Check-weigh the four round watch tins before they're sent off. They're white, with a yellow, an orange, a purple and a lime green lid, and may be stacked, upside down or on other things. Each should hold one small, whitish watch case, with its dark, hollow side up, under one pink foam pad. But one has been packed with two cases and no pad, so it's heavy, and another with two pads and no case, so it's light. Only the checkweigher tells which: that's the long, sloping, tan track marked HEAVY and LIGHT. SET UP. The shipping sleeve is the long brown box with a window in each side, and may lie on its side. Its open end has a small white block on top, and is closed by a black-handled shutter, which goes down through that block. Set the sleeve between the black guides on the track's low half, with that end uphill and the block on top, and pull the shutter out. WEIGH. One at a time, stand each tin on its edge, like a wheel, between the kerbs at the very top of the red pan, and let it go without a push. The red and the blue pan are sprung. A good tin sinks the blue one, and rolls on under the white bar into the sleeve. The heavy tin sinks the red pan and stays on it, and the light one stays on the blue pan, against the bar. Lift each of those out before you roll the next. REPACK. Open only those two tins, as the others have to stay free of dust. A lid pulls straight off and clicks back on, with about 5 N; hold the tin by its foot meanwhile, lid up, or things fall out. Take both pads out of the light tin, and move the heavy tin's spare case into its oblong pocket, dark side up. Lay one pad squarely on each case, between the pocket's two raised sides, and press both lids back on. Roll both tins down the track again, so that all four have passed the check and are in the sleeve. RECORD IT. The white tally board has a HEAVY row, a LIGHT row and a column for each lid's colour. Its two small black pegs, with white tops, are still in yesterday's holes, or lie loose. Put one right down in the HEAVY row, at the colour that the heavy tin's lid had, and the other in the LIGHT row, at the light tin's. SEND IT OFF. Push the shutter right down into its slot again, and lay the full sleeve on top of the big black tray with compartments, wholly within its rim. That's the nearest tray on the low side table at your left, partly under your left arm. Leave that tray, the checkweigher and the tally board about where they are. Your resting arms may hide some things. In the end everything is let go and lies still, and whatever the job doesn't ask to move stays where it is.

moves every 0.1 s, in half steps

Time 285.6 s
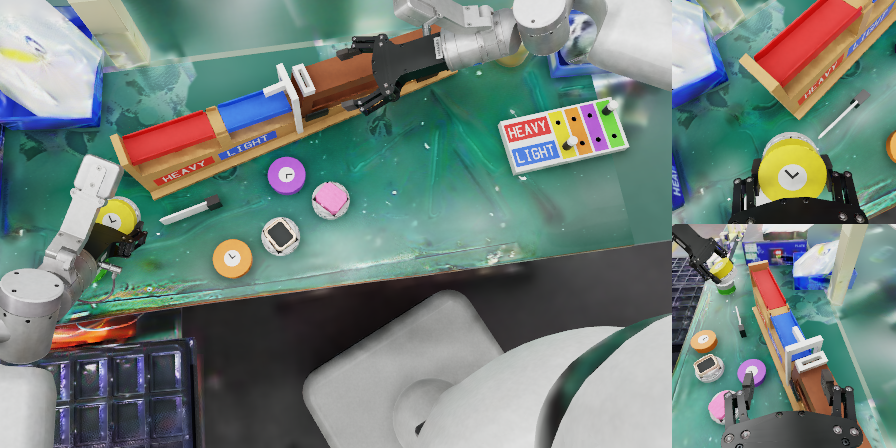C577 R497690342410542491490499599070e627648312 L413709297499578562594522473061e427633183

L507446512537488502490e512514441
L508450510535488501490
L508450513535488501490
L509450515535488501490
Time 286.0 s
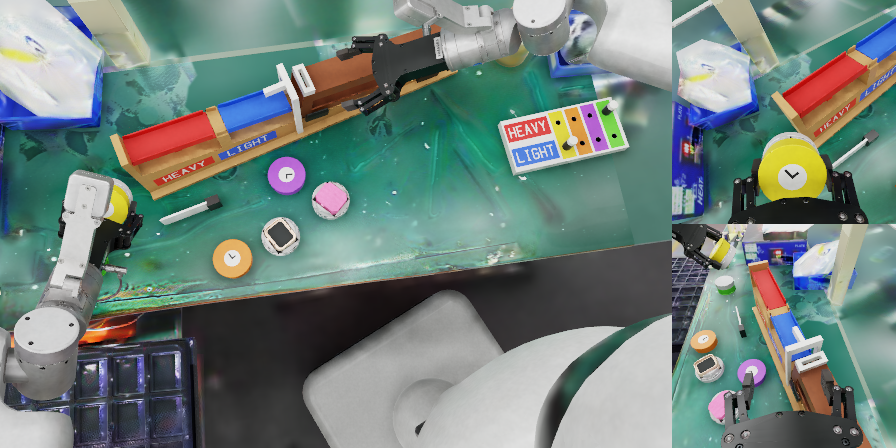C577 R497690342410542491490499599070e627648312 L414698301492559580595529489061e429635173

L512452522534488503490
L514456526534488503490
L519464534535488501490
L520474539535488501490
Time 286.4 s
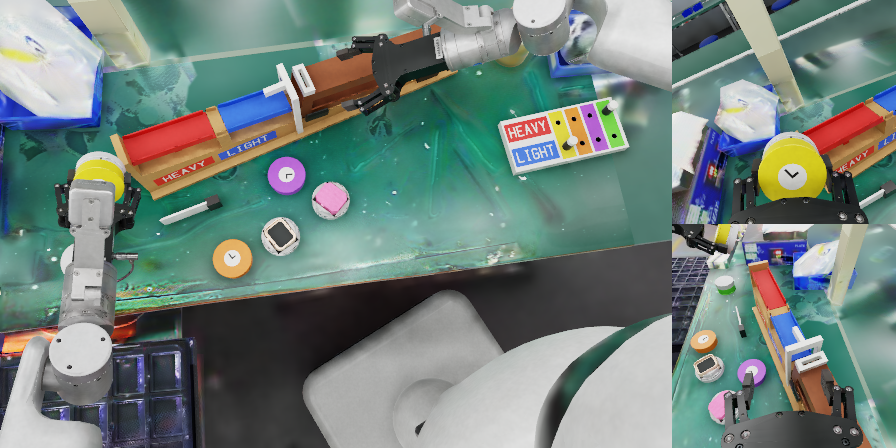C577 R497690342410542491490499599070e627648312 L416687307482535592595532507061e429637173

L529492547535490501490
L529506550533490500490
L531518547533490500490
L534522546532490502490
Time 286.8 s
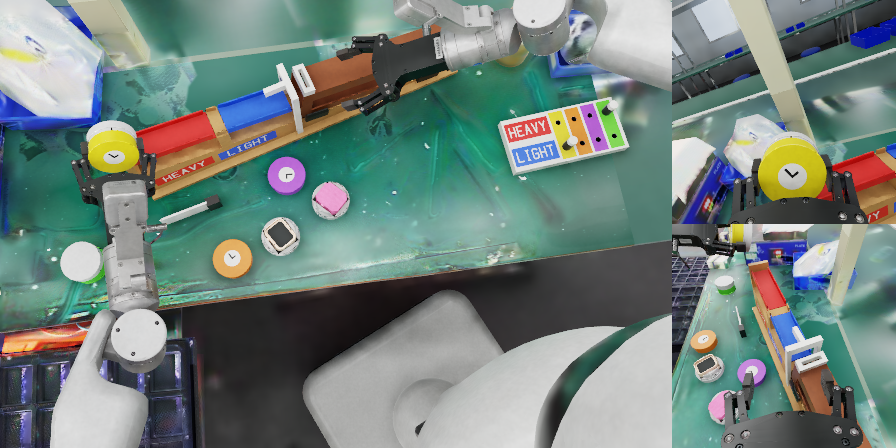C577 R497690342410542491490499599070e627648312 L420686317473509596593529523061e428645182

L526524526517494499490e506550538
L521528519517496499490e511552531
L512524518523492501490
L520534520519494500490
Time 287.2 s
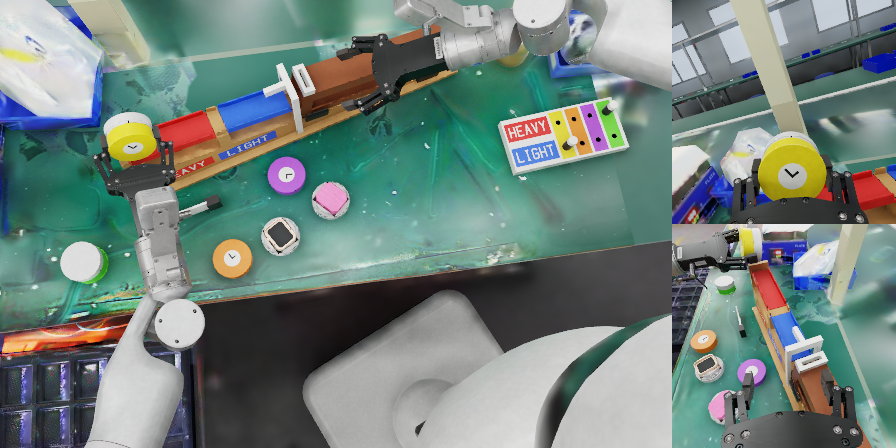C577 R497690342410542491490499599070e627648312 L424690322469495595591526532061e430655191

L512522510509496501490
L503520509507496500490
L500514512512496500490
L502518511512498500490
